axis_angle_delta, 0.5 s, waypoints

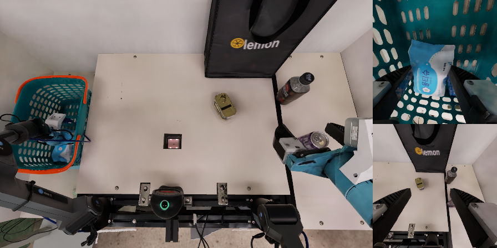R 204 -280 461, 75 1 -66, 3 -100 2, 92. L 255 521 43, 0 17 -99, -7 -98 -17, 79. Camera 111 -25 834, 28 1 -96, 0 -100 -1

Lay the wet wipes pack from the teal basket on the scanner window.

left position: 1.8 -3.5 19.4; rotation: 0.39 -0.23 -0.89 4.2; gripper: 5.7
